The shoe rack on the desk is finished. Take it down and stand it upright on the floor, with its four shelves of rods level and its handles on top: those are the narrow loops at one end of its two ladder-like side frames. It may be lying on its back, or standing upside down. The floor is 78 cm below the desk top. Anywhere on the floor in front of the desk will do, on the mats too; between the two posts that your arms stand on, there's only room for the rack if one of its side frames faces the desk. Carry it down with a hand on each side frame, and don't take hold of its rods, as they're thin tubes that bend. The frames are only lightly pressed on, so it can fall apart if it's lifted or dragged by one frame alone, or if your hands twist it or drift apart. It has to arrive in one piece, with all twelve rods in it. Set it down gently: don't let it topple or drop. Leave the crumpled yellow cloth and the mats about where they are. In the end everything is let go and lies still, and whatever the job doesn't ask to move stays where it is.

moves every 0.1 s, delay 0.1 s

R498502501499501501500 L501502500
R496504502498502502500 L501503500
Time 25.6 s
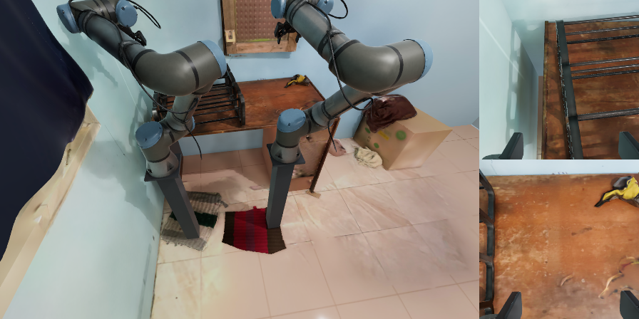C546 R558590537494589545599500513088 L374589515493588547599501513087

R490513504495507504500 L503510499500499501500
R485520506493510506500 L505515498
R476531510489516509500 L508523497501498502500
R472537512487518511500 L509526496501498503500
R468542513485521512500 L510530495501498503500
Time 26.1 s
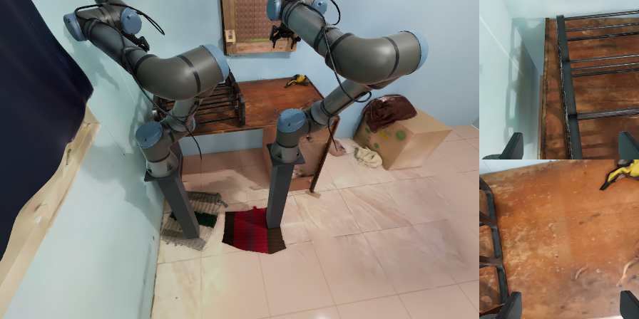C546 R552599540492593536599510497088 L376595515491588547599502515087

R467542512485522512500 L510530494501498502500
R466543512485523512500 L510531494502498501500
R465542512485523511500 L510531494502497502500
R465542512484522511500 L510531496501498503500
R465542512484523511500 L511531498500498504500
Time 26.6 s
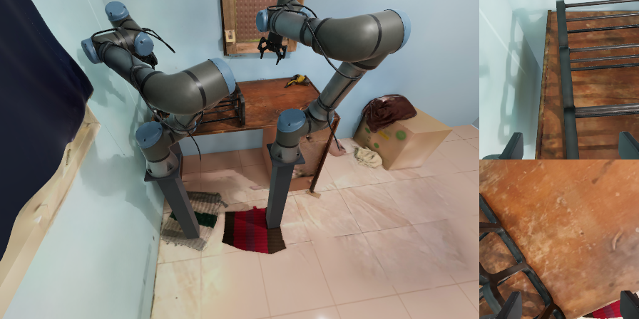C546 R537618545483597517588523459088 L380609512486586548598506519087

R467543511484523512500 L511530499500499504500
R468544512484523511500 L512530499500498504500
R468543512484523511500 L507529494502499502500
R467543512484523511500 L503530491503499499500
R465541511483523511500 L497527490505499496500
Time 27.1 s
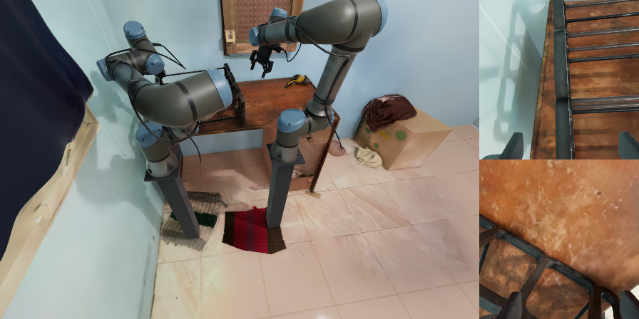C546 R521638551468595501562522425088 L384623511480585549597510521087

R463539511483522511500 L495524492506499495500
R461537509483521510500 L491522497507499496500
R460536507483519509500 L489522502508499496500
R463533503486514507500 L491519507506499497500
R468531500489510505500 L494516507504499498500
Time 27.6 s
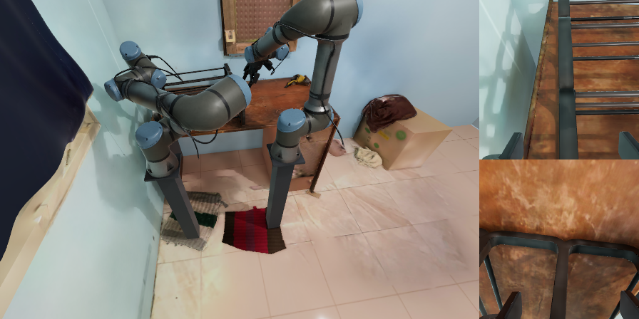C546 R503655555452587490531506405088 L381634509485581557597501523087

R480521498495505502500 L498510506
R489514498497503500500 L499507504
R497506499 L500503502
R499504500 L500502500
hold
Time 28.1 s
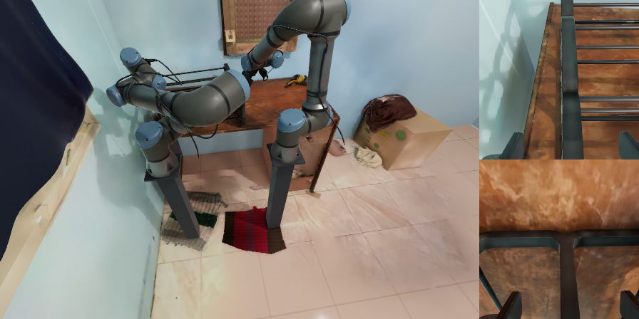C546 R496662555449585487523500403088 L380638511485579559597500524087

hold
hold
hold
R497503499500500501460 L500503502500500500460
R495504499500500502460 L500506504500500500460
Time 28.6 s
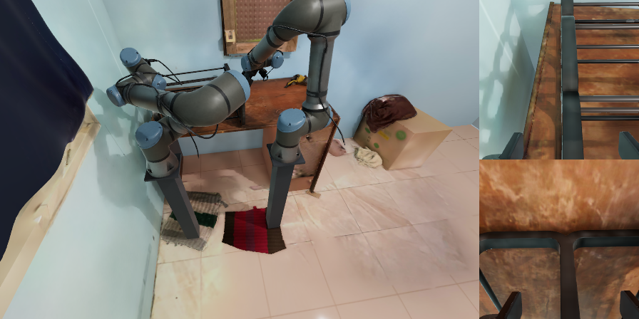C546 R496663555449585487523500403087 L380638511486579559597500524087

R489510497499500504460 L500514508500500500460
R485514496499500506474 L499519512500500500474
R482518494498500507489 L499523514500500500488
R482517494498500507500 L499523514
R487513496498500505500 L499518510
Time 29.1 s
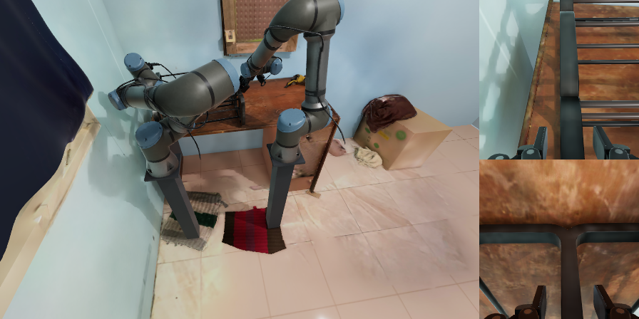C546 R491668554442581486523500403047 L379645516485579559597500524046

R491509497499500503500 L499512507
R496504499 L499505503
R498502499 L500503501
hold
hold
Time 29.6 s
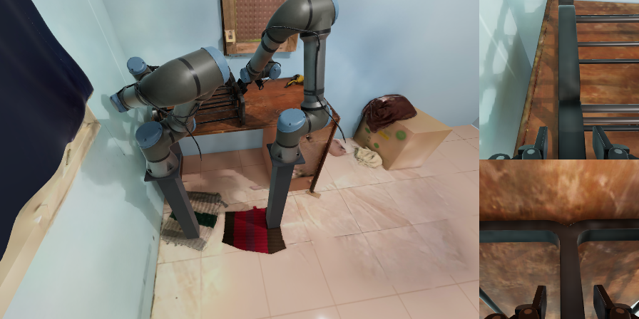C546 R488671553439578486523500403047 L379649518485579559597500524045

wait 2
R499500499500500501460 L500501500500500500460
R498501499500500501460 L499501500500500500460
R498501499500500501460 L499501500500500500460
R499500500500500500469 L500500500500500500470
R498499500500500500480 L501498501500500500476
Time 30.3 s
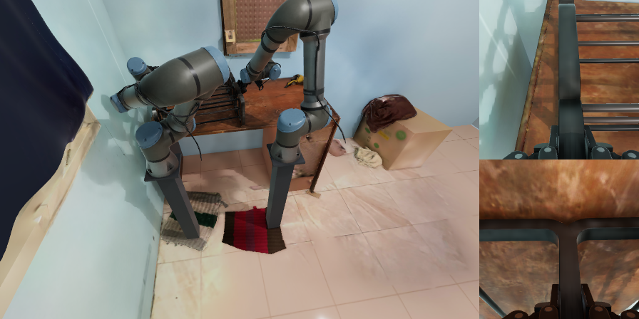C546 R487671553439578486523500403020 L379649518485579559597500524023

R498498499500500500480 L502497501500500500476
R498498499500500500480 L502497501500501500476
R498498499 L502498501
R498498499 L502499501
R498498499 L502499501
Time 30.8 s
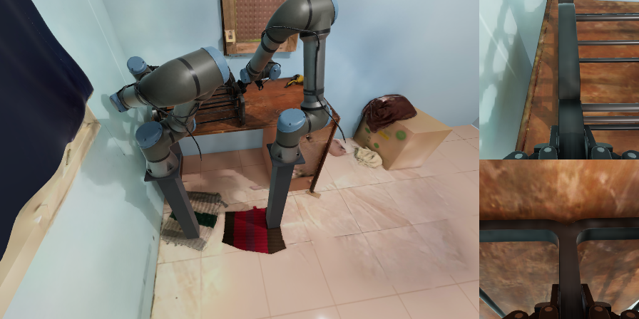C546 R487671553439578486523500403020 L379649518485580559597501524023

R498498499 L502499501
R498498499 L502499501
R498498499 L502499501
R498498499 L502499501
R498496499 L502497501
R498494499 L502495501
R502481498499499501490 L506481500500500500490
R505470498 L511469499499500500490
R517461497497498502490 L524455494497499501490
R525461495495497502490 L534452490495498501490
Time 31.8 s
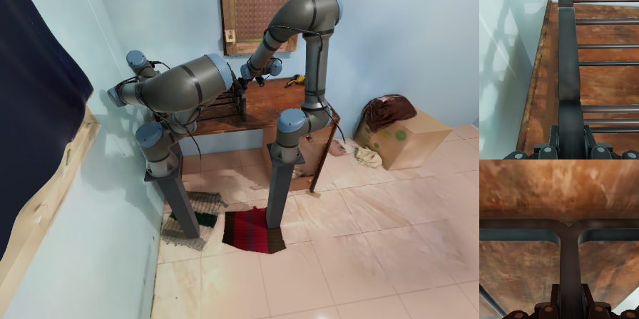C546 R489665552439578484524498403020 L381641517485580558597501524023

R534465494494495503490 L545452485494496502490
R536471494494495504490 L548456483493496502490
R537477494494494504490 L550461481493495502490
R535479495493494504490 L550464480493495502490
R533482497494493503490 L549469478494493502490
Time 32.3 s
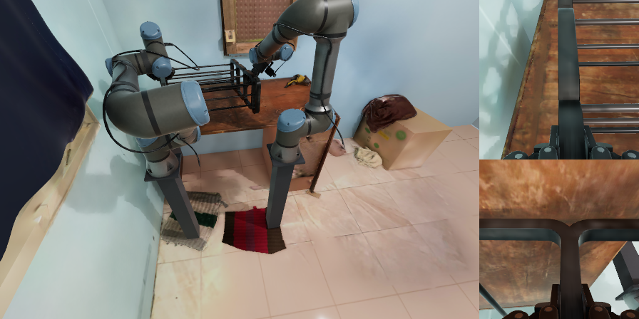C546 R506653549438573471531488406020 L401621510478585547595507531023

R531484498494493503490 L548470478494493502490
R527486499495492503490 L547473476495492502490
R525487500496491503490 L546473476495492502490
R521487501497490503490 L545474473496491501490
R519486502497489503490 L543475473497490501490
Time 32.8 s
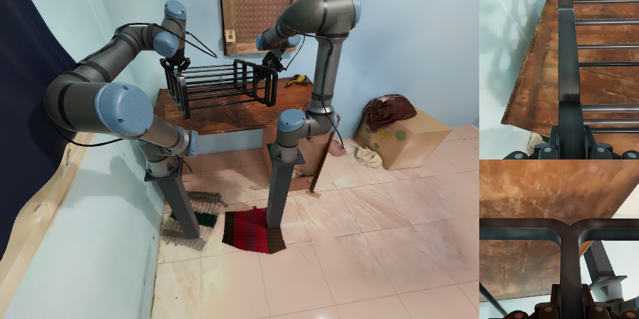C546 R521646548441567455545481413020 L424607497468588535589515543023

R515486502497489503490 L542476471498489501490
R513485502497489502490 L541476470498489501490
R509484500498488502490 L540477467499488501490
R507482499499488502490 L540477465499488501490
R503480497501487502490 L538478462501487501490
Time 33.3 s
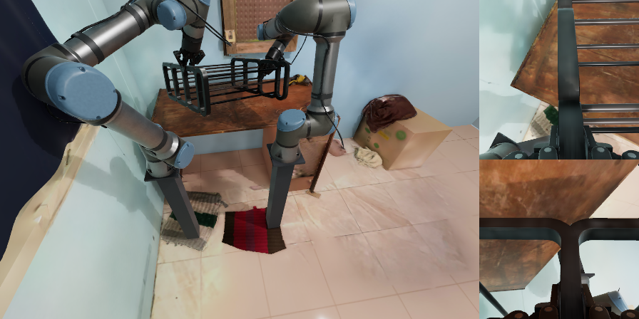C546 R527639548448563442561480423020 L443596482460588525579519558023

R500478495502487502490 L536478460501487501490
R496474491503487501490 L532481455504488500490
R494472488504488501490 L530482453505488500490
R490467483507489500490 L524486448507489500490
R488464479508490501490 L521488446508490500490
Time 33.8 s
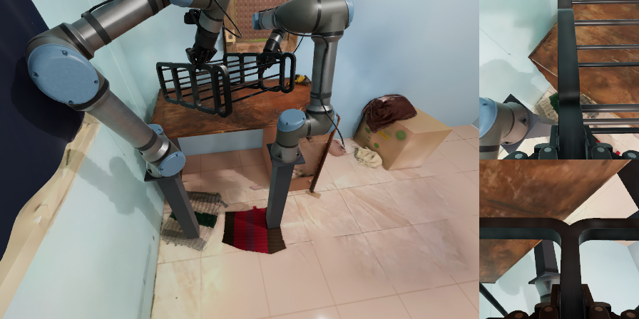C546 R526628544459566437575484436020 L457587461455587521566516574023

R486460473510491500490 L514493443510492499490
R486459470511492500490 L511496443511493499490
R486457466513494499490 L506501443513494499490
R486456464514495499490 L505503444514494499490
R487454461515496499490 L502507445515495498490
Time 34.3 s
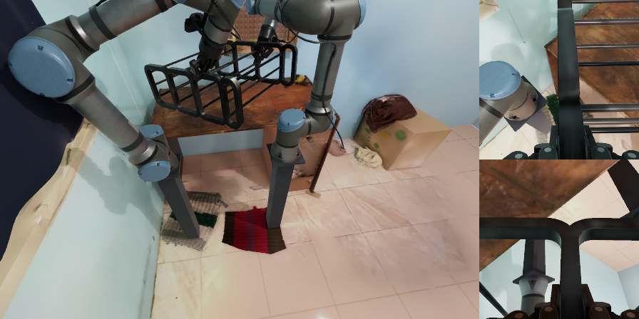C546 R520612532467576444582494443020 L461586436453583530558503582023

R487453460515496499490 L502510446516496497490
R490451457516497497490 L501516448517498496490
R492450455517497496490 L501520450518498496490
R497450454518498495490 L503525456518499495490
R501451454518499494490 L505528461519500493490
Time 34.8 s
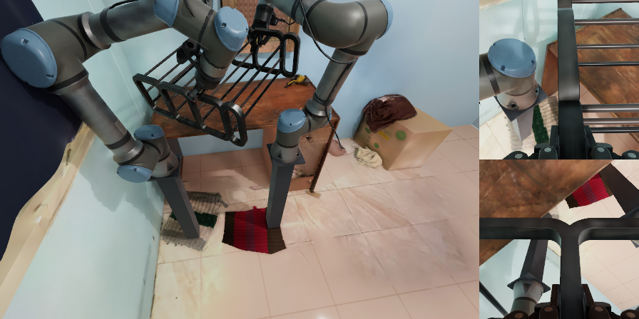C546 R516590513473589464585504447020 L462593411454575548553479582023

R508453456518502492490 L509533472518502491490
R513456458518503490490 L513536479517503489490
R517464462515504489490 L517538489515504488490
R518470465513505488490 L520537494514505487490
R517480472509505489490 L518531499510505489490
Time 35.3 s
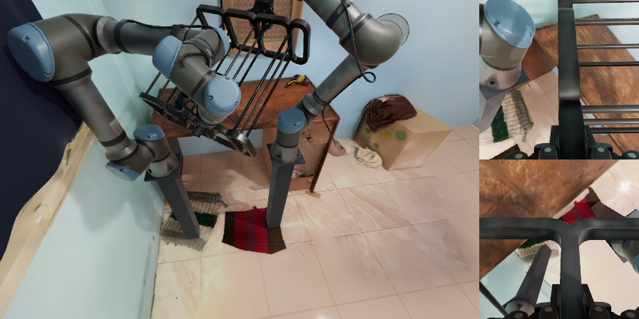C546 R521571494487599490584505445020 L467609400467565568549450571023

R514486478507504491490 L517524500507505490490
R508493486504502495490 L511514501504504494490
R505496491502502497490 L508508501503502496490
R502498496 L504502502
R501499498 L503500502
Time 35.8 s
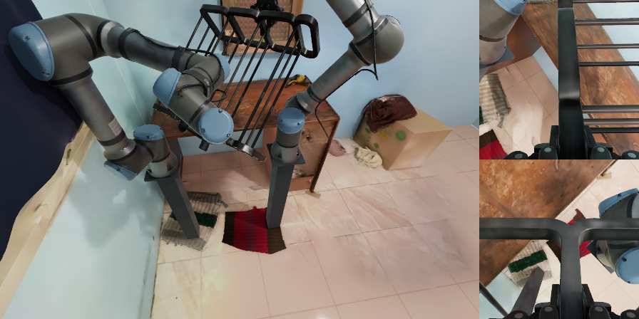C546 R526566487498600500581501441020 L472618399478562575547439564023

L502499502
L502499502
L502499502
L501498502
L501498502
L501498502
R497498498 L501499501
R496496496501499500490 L501499500501500499490
R492489491503499498490 L499501498503500497490
R489484486504499496490 L499502497505501495490
R488476480506501494490 L500504497507501493490
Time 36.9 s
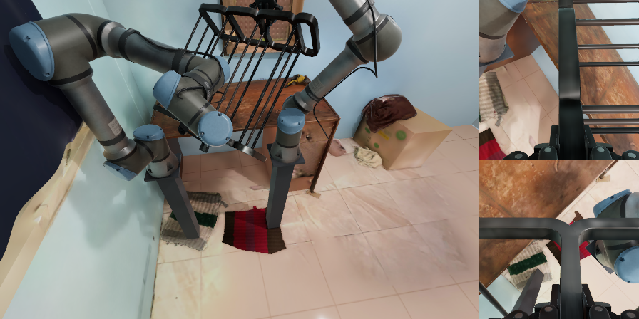C546 R524563485500600502581501441020 L471619399480561577545436563023

R488473476507501493490 L502506497508502493490
R491471472508502492490 L506509498509502491490
R493472470508503491490 L509510498509504491490
R498474466509505490490 L514513497510505489490
R500475462509505489490 L518515496510506489490
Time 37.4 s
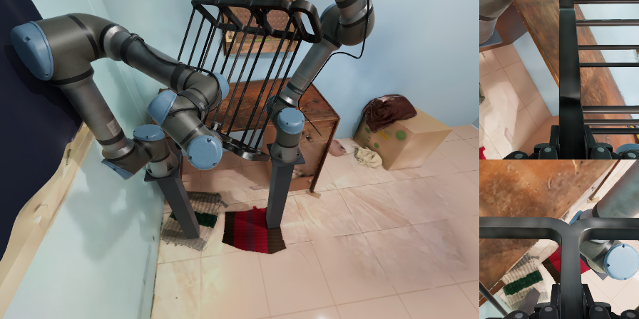C546 R521551473513598514579498438020 L473623397490553584538424552023

R503488455507507487490 L526525487508508486490
R504498449505509484490 L530532479505509484490
R502523452499509485490 L529541466499509484490
R499539460495508486490 L524544458495508486490
R495556470490506488490 L518545452491507488490
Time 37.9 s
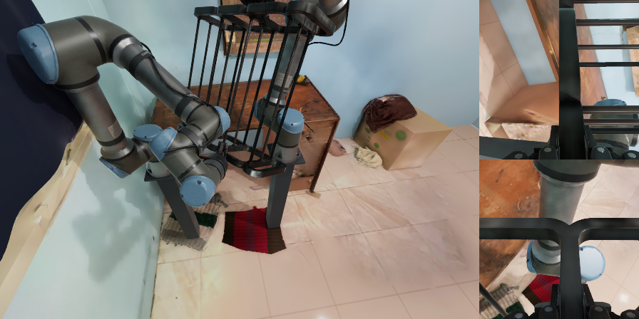C546 R522551453537591518569486429020 L484638387511547588525413543023

R492560475488506489490 L515544450490506488490
R489564481486504490490 L512542451488504488490
R486565484486504489490 L512540451487504488490
R484566486485503489490 L510537453486503489490
R483567487485503488490 L509535454486503489490
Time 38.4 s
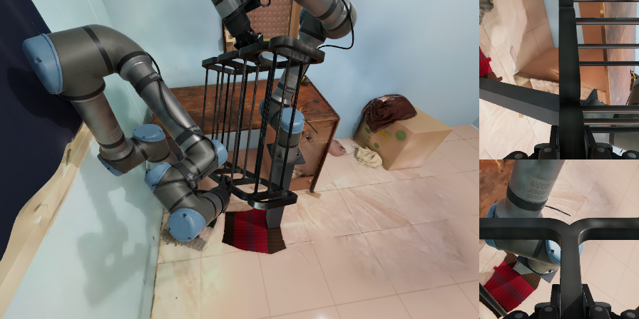C546 R518579444554584497559460430020 L490658364528558576513419557023

R482567488485502489490 L508533457486502488490
R481567489486502488490 L508532459487501487490
R481567490486501489490 L507531462487501488490
R482568490486501488490 L507531465488501488490
R483568491487501489490 L506531469488501488490
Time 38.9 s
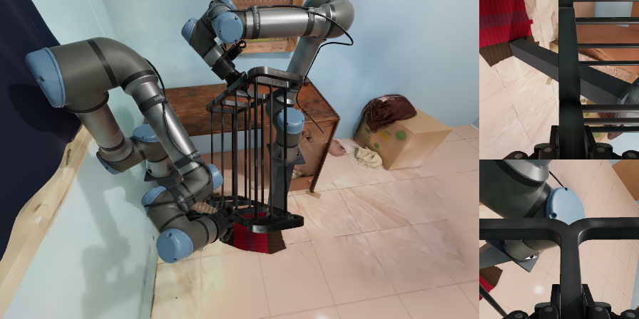C546 R510611439569569478547435440020 L493674344542567561500433574023

R484569491488502488490 L505532472489500488490
R485569492488501489490 L505533475489500489490
R486569493488501489490 L505534477490500489490
R487569493489501490490 L504535481491501490490
R488569493490501490490 L503535482491500490490
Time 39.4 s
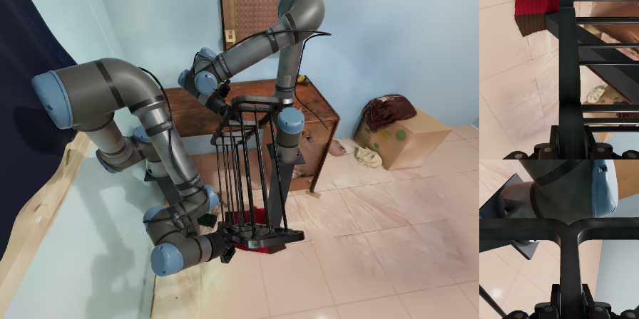C546 R502646436580548465531416455020 L496691330556568547489450586023

R489570494491501491490 L503537485492500490490
R490570494491501491490 L503538486492500490490
R492570494492501491490 L503539488493500491490
R493570493492501492490 L502540489493500492490
R495570494492501493490 L502541490493500493490
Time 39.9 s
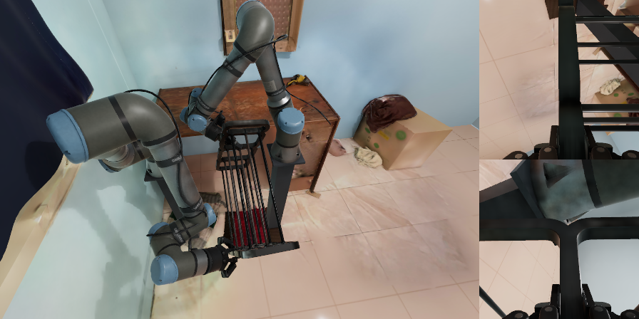C546 R498675434586533460519408465020 L496707323565566538484463592023

R495570494492501494490 L502542491493500493490
R498570494492501494490 L503542492493500494490
R499571493493501495490 L503543493494500494490
R501571493493502495490 L503544493494501495490
R502571493493502496490 L503546493494501495490
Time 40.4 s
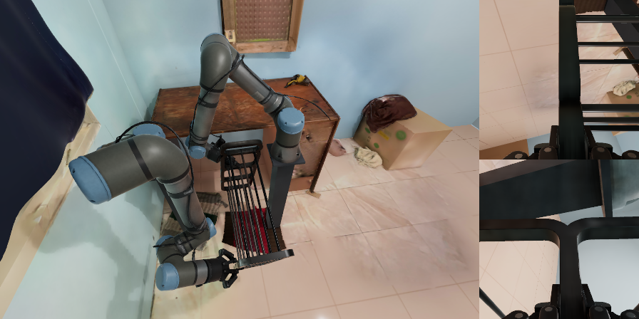C546 R498708431588519456509403476020 L497727318572563530482476595023

R504571492493502496490 L504546493494501496490
R505572491493501497490 L503547493494500497490
R506572490494501497490 L503548493495500498490
R506572490494501498490 L504549493495501498490
R507571489494502498490 L504550493495501498490
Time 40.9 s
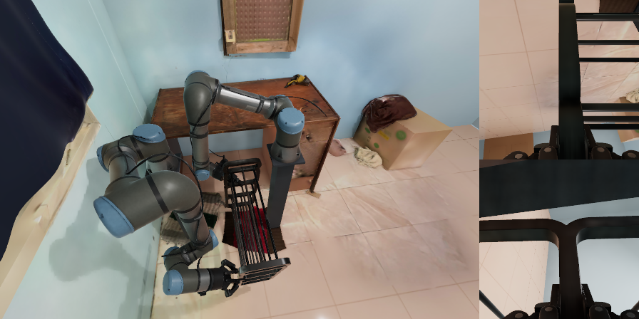C546 R500741428588509453504401487020 L498748313576561522482487597023

R507572489494502498490 L504551493495501498490
R508572488495502498490 L504554493496500499490
R508572489496501499490 L504556493496501499490
R508571489496501499490 L504558494497501499490
R507572490496501500490 L504559495497501499490
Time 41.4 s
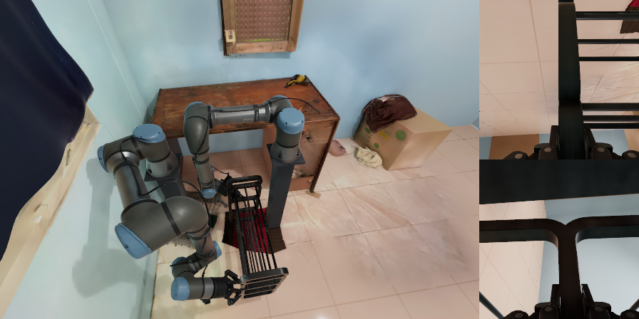C546 R503775424587503451501400495020 L500772309578561516484495599023

R505567491497501499490 L503558496
R504562493 L503556498499500500490
R502545496 L502544500
R502533498 L501533501
R500517499 L500518502
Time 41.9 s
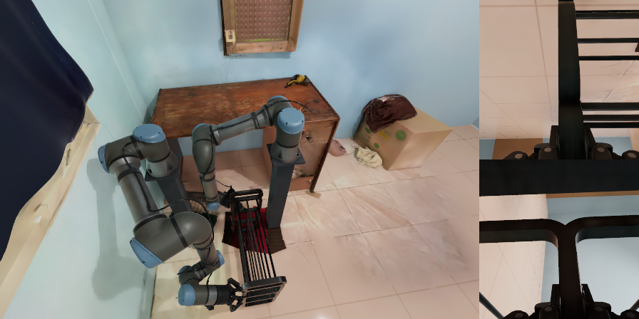C546 R505803421587501450500400498020 L501796306578561513485498599023

R500510499 L500511502
R500502499 L500504503
L501502503
L501501502
L501501502
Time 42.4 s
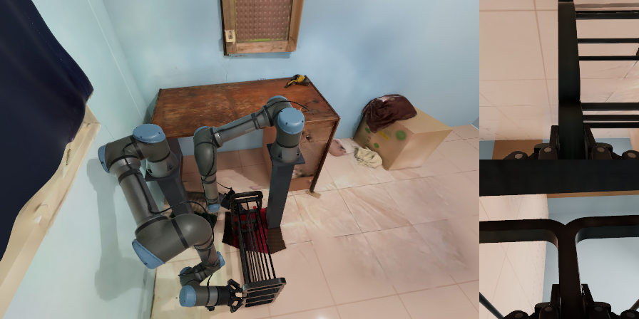C546 R506806421587501450500400498020 L501800306578561513485498599023

L500501502
L500501503
L500501503
L501501502
R499501499 L501502502
R499502499 L500503502
R499502499 L500503503
R500502499 L500503503
R500502499 L501503503
R500503499 L501504502
R499502499 L501504502
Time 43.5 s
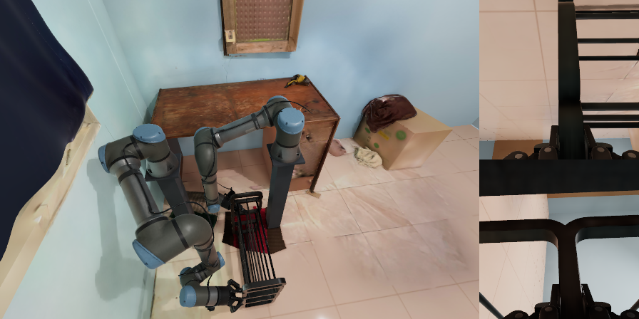C546 R506807421587501450500400498020 L501801306578561513485498599023

R499502499 L500504502
R499502499 L500503503
R500503499 L500503503
R500502499 L501504503
R500500500 L500500500
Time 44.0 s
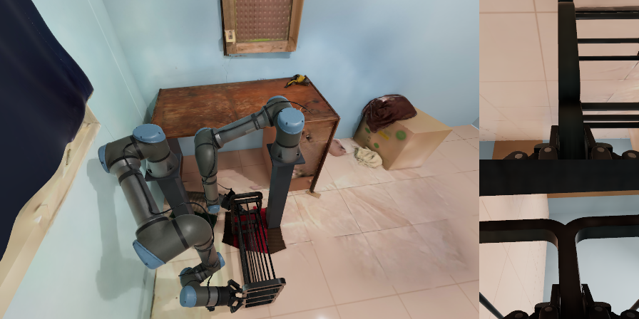C546 R506808421587501450500400498020 L501802306578561513485498599023

R500500500 L500500500
hold
hold
hold
R499500500500500500540 L501499500499500500540
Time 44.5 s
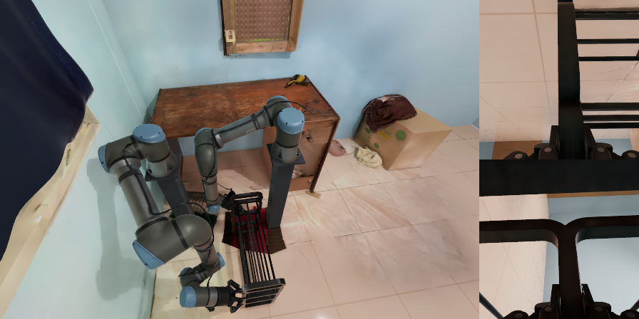C546 R506808421587501450500400498020 L501802306578561514485498599023

R499500500500500500540 L500499500499500500540
R498500501500499500540 L499498500499500500540
R497500503500499500540 L497497499500500500540
R491500508500497500540 L490493497500500500540
R486500512500495500534 L485489496500500500532
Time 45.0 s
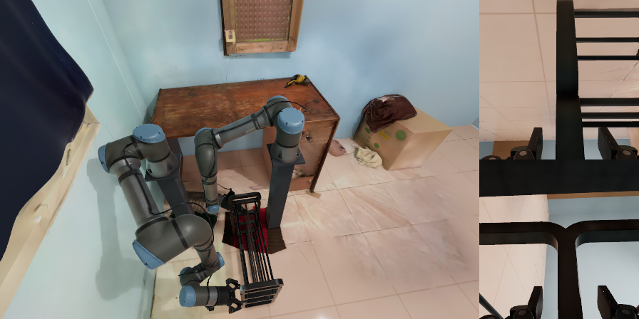C546 R505808421587501451500400498059 L500802307578561514484498599061

R480500517500493500522 L478485494500500500520
R478500520500492500510 L475483494500500500508
R480500518500493500500 L477485494
R484500514500494500500 L482488496
R491500508500496500500 L490493497
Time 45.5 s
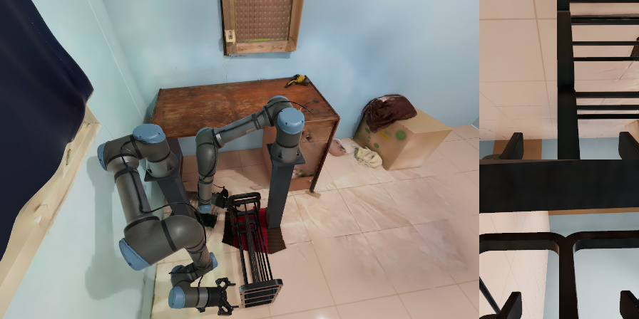C546 R495808429592501461500400497087 L490795305578561514484498599087

R495500505 L494495498
R499500502 L498498498
L499499499
hold
hold
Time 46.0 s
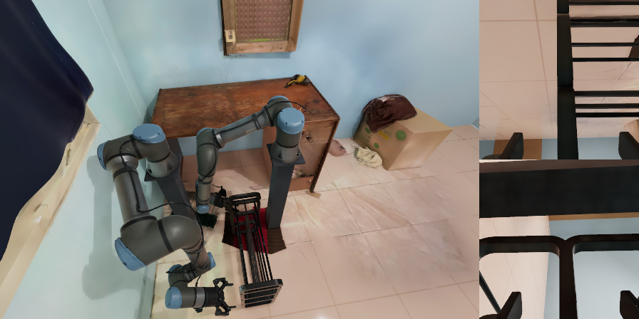C546 R494808430593501463500400497087 L488794305578561514484497599087

hold
hold
hold
hold
hold
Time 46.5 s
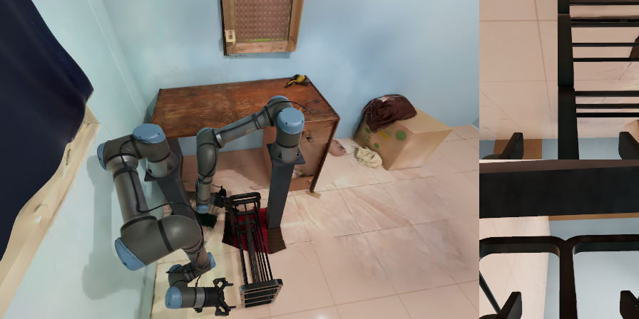C546 R494808430593501463500400498087 L488794304578561514484498599087

hold
hold
hold
hold
hold
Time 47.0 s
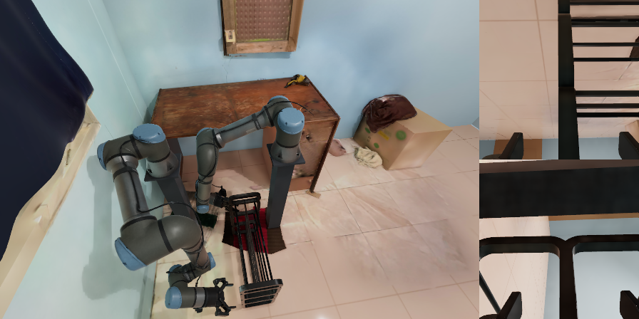C546 R494808430593501463500400498087 L488794304578561514484498599087

done
